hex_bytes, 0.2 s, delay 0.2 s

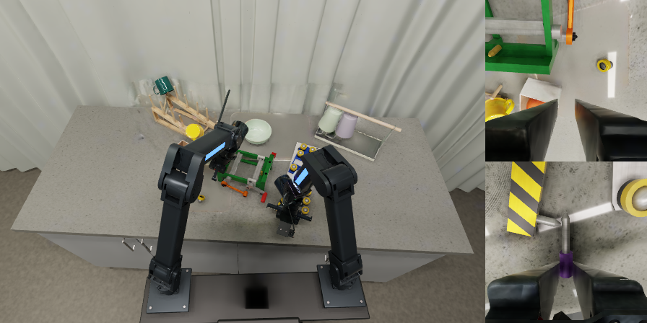R 174 1042 417, -3 100 -7, 94 1 -35, 13. L -96 876 569, -30 93 20, -31 10 -95, 17. Camera 1059, 0 83 56, 100 0 0

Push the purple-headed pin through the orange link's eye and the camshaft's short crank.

77B76774D86D8247F0FFF800800800800800800CCA
